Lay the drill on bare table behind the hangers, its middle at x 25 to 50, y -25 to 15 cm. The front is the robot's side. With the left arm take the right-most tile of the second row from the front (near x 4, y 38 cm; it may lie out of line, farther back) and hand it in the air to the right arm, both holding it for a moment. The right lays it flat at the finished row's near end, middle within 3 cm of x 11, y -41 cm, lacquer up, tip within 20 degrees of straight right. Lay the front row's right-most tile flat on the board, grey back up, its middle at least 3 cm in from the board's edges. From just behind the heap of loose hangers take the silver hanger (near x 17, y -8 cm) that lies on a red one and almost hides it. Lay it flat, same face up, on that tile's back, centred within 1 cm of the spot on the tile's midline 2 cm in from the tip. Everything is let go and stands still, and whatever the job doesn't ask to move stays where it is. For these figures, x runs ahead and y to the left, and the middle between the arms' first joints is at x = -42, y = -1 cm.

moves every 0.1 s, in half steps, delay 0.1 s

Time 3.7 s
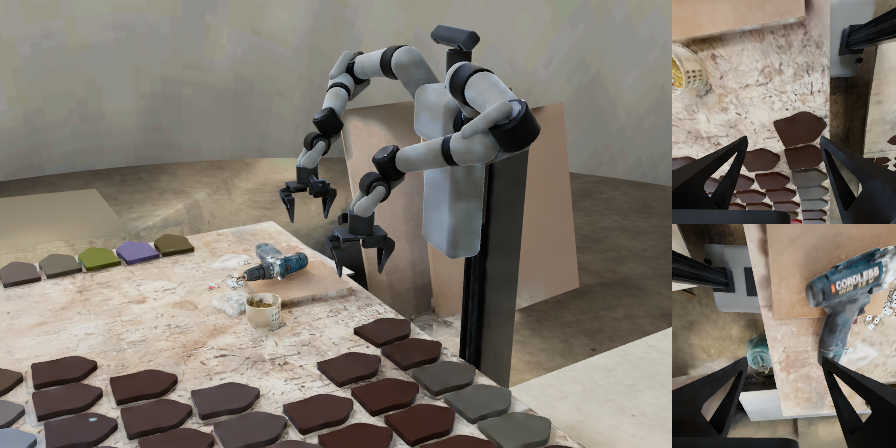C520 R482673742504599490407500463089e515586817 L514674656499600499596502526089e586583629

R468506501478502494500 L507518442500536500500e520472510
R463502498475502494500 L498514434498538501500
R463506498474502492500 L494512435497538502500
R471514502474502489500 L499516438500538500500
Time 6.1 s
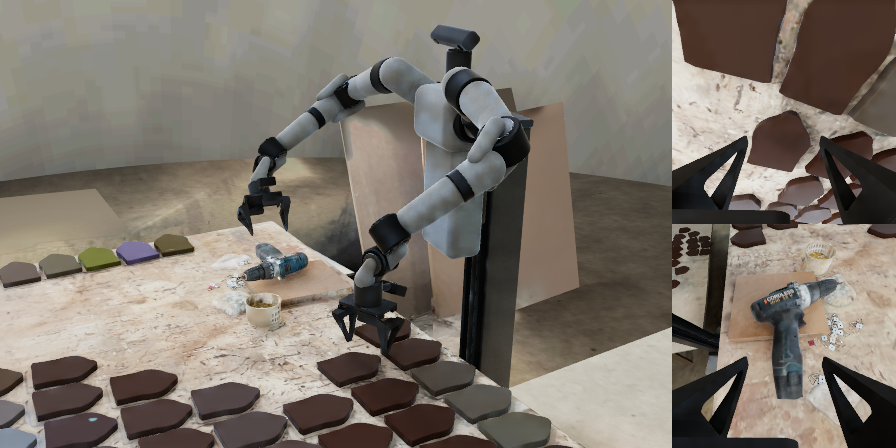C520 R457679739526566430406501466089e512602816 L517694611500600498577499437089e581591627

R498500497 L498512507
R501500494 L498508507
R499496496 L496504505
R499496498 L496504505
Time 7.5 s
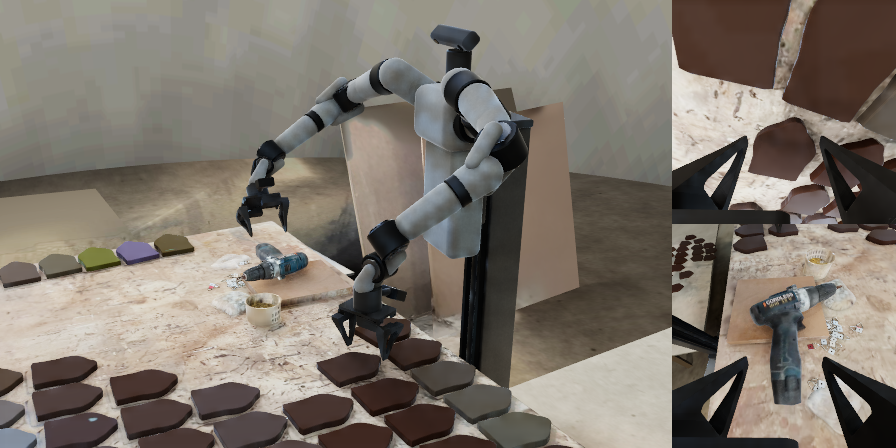C520 R457680737527564428406501465089e511605815 L516698613500600499576499435089e580594627

R519550456 L502526499
R522552456 L502520499
R518544461 L498508497
R514536465 L499502496
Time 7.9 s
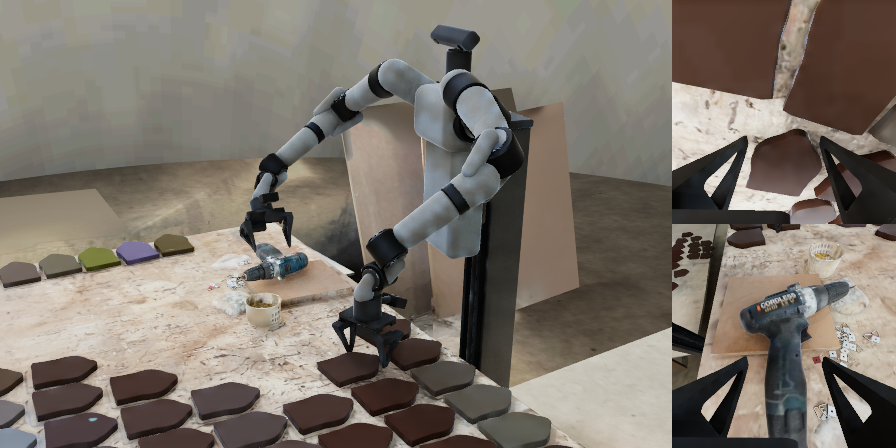C520 R460688729528564428406500465089e509611812 L517702614501600500576500435089e579596627

R509526478 L499500496
R506520488 L499500496
R503512498501502502460 L499500496500500500460
R500510500501504502460 L499500496500500500460
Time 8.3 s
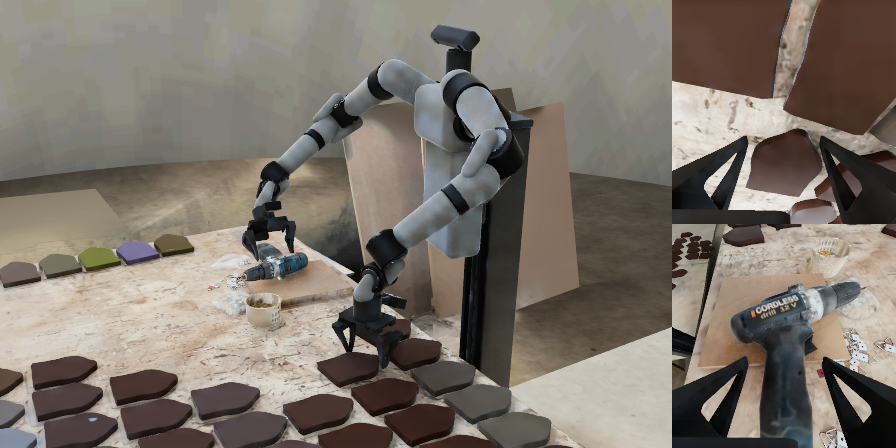C520 R462692725528563428407500464082e509615810 L516702613501600500576500435083e579597627

R498506501501504502460 L500500497500500500460
R497506500501504502460 L502500499500500500460
R499506498501502502460 L501500502500500500460
R498506501 L503500500500500500460
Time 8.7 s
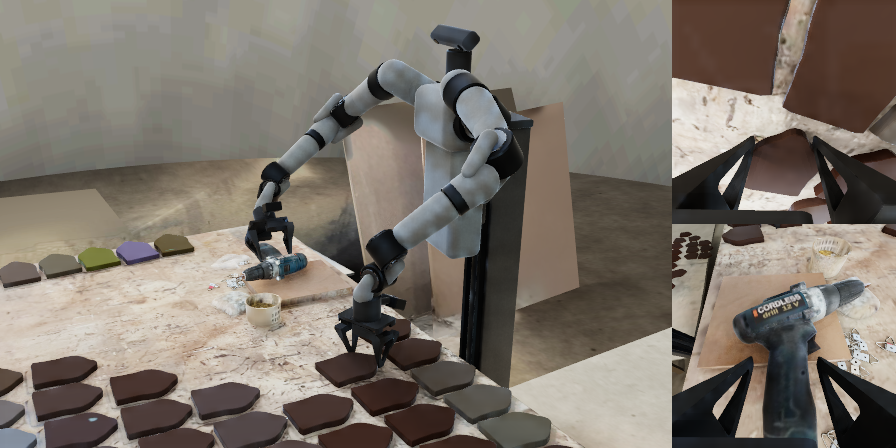C520 R462692725527563428406500465076e509615811 L516702613500600500576500435072e579597627

R498500501 L501494502
R498496501 L498486501
R497476500 L498462501
R498460497 L497442502
R495438496 L496418501
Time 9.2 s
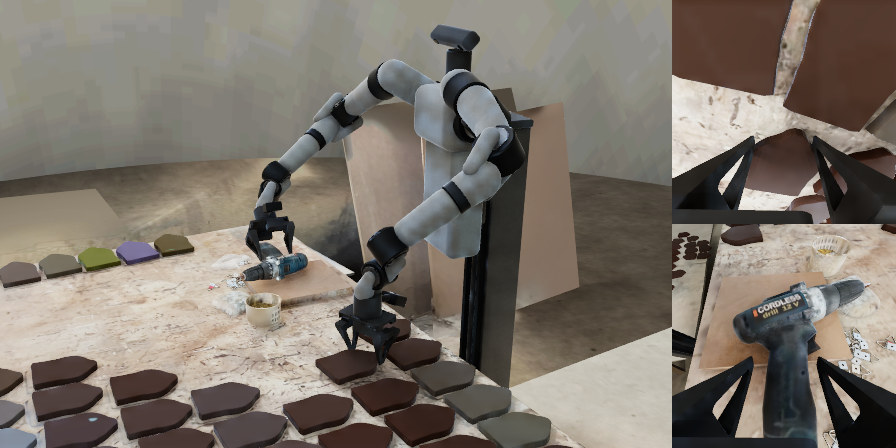C520 R463692725527564428406502466076e509613811 L516699614500600501576500435072e580595627

R486418491 L496410501
R475416484495500506490 L498426501
R475430484495500506490 L500448500
R485454484495498506490 L504476502
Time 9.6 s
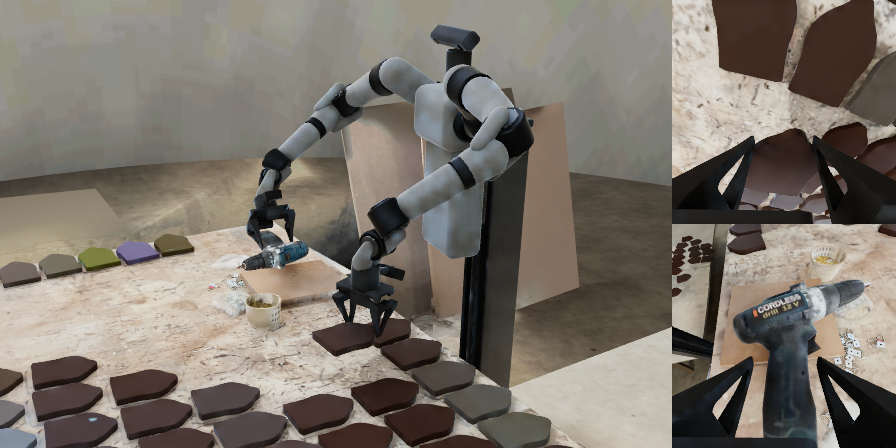C520 R463683727527565429406504467076e510607814 L515684614499600500576501435072e583586627

R489466486496498505490 L505490504
R488470487495498506490 L502496503
R488470487495498506490 L502496503
R488468487495498506490 L501494502
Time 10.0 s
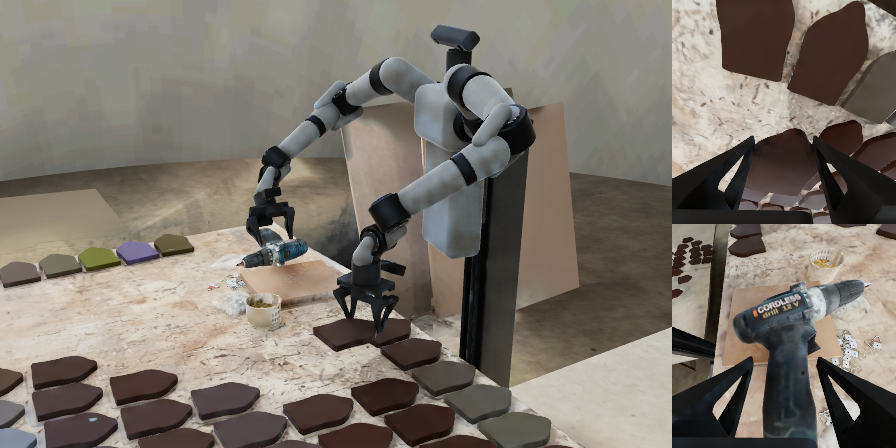C520 R463683727528565429406504467076e510606814 L515683614499600500576501435072e584585627

R486470485495498506490 L501496502
R488472487496498505490
R493482490
R498492494
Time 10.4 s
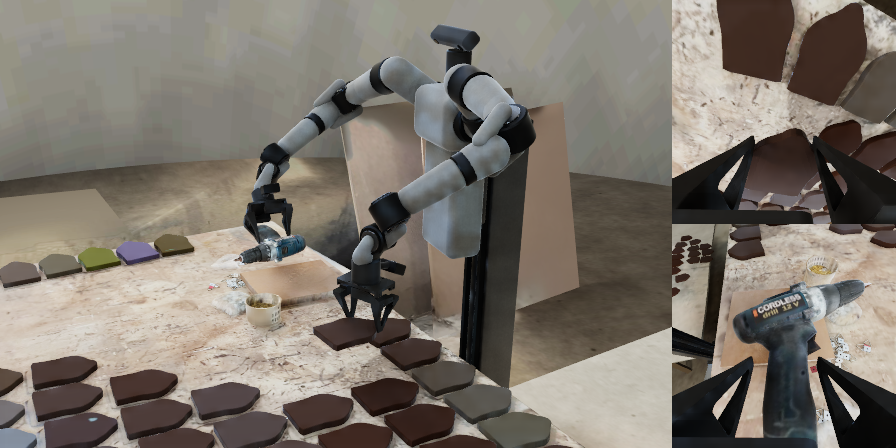C520 R461680726527565429406502466076e510606814 L515683614500600500576500435072e584585627

R500498497
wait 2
R492498496500504500490
R484496492500510500490
R463492488500520500490
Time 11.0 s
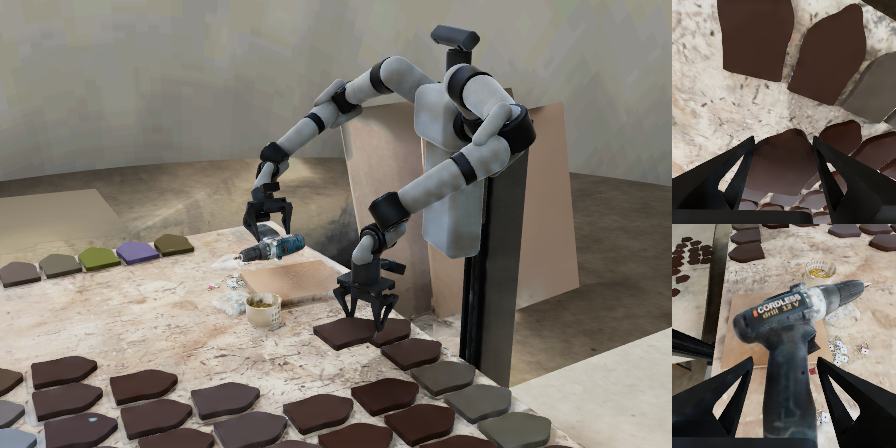C520 R461679725526565428406502467076e509606813 L515683614500600500576500435072e584585627

R444486482501528502490
R427482480501532502490
R420484480502536503490
R444492489501524504490
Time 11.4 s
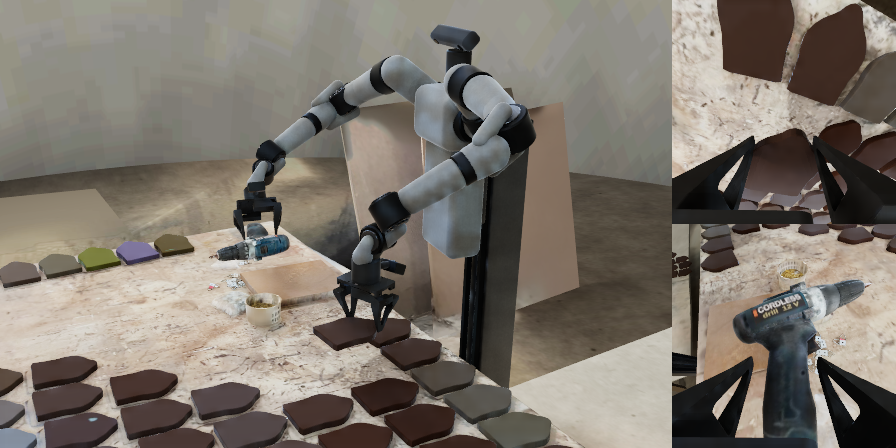C520 R451677722513565425401503485076e508607811 L515683614500600500576500435072e584585627

R448498491500524503490
R436502491502530499490
R444500495501526502490
R441496494501524504490
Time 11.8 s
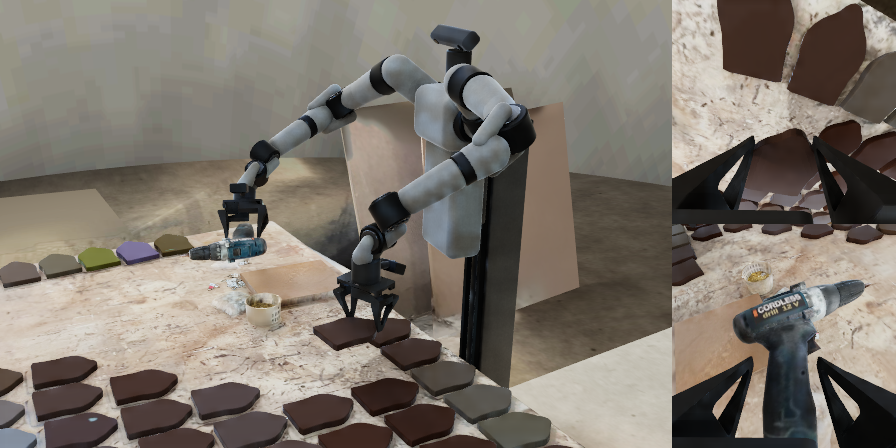C520 R440678720499566425400503504076e505609808 L515683614500600500576500435072e584585627

R433498490501530502490
R440498493502526503490
R440492493502524503490
R430494490502530503490
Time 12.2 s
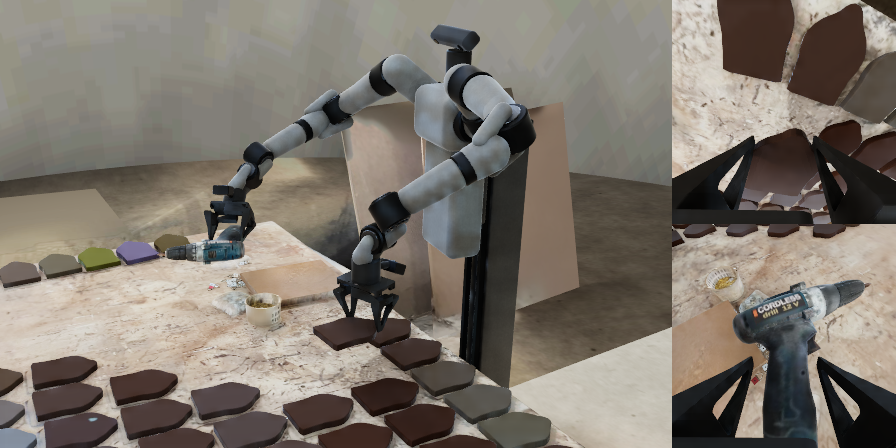C520 R430679719487567427402503521076e503612804 L515683614500600500576500435072e584585627

R440494493501526504490
R441490492501524504490
R431494492502530503490
R439492496502526503490
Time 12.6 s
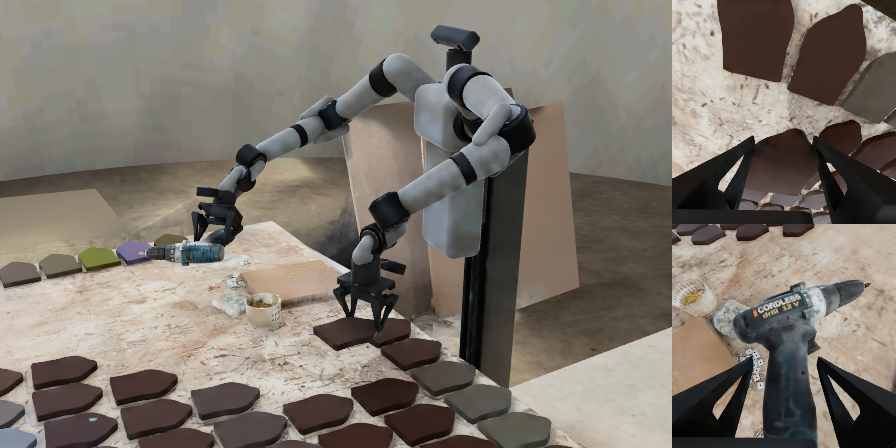C520 R419680717473568431408503539076e500615798 L515683614500600500576500435072e584585627

R440490490501524504490
R428492487502530503490
R443494490504524505490
R448500487504520505490
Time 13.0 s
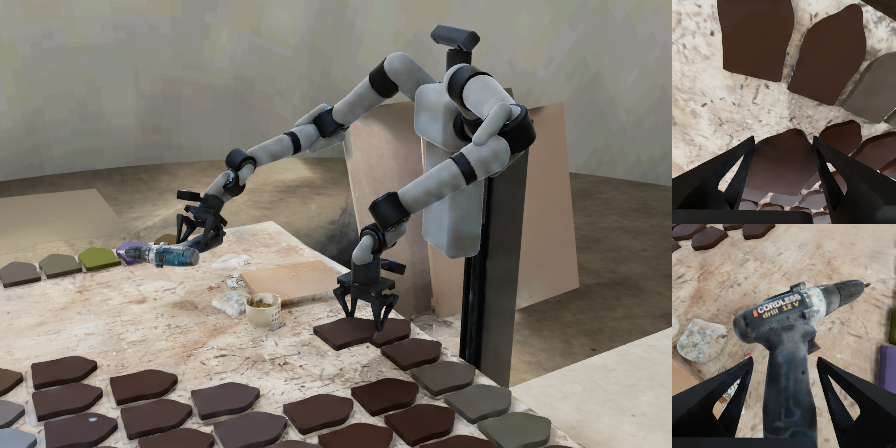C520 R406681716460569440418503558076e497619787 L515683614500600500576500435072e584585627

R440512483502524503490
R452508489504520505490
R465516484502512503490
R460526480501510504490
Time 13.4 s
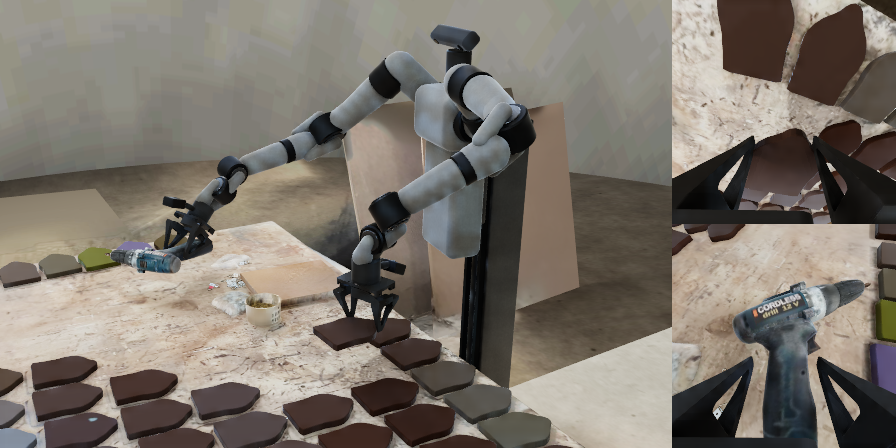C520 R399685715453569445426503567076e495621776 L515683614500600500576500435072e584585627

R464532482502506506490
R481528482
R492512476501494504490
R492498479501494504490
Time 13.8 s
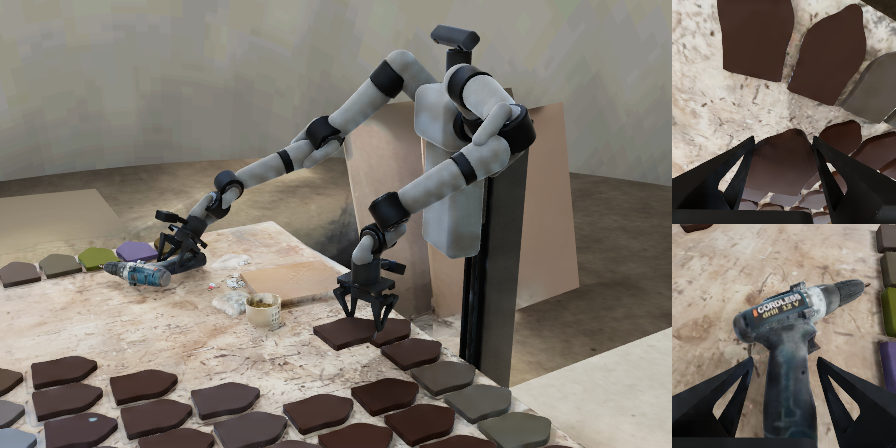C520 R394695714449569449430502571076e494621763 L515683614500600500576500435072e584585627

R492492483501496504490
R496496491
R498496494502498503514
R497496500502498503514
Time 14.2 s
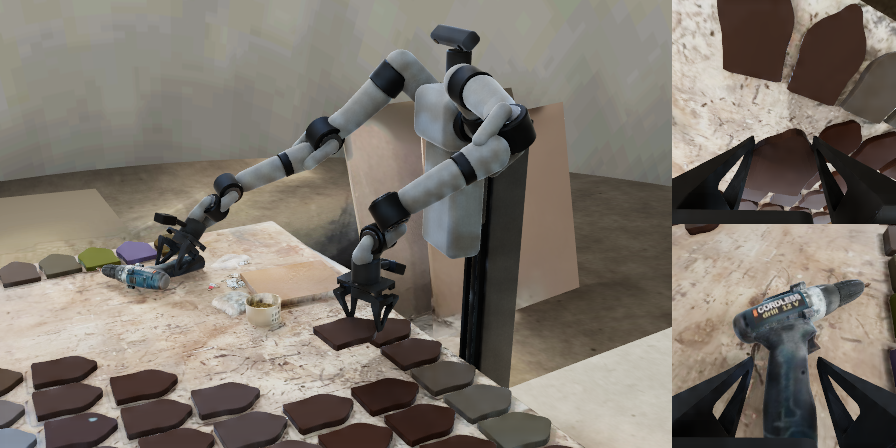C520 R394695712450569447429503570076e494620759 L515683614500600500576500435072e584585627

R496496501502498503513
R507518510506498498500
R515536516509498496500
R516534515508500494500
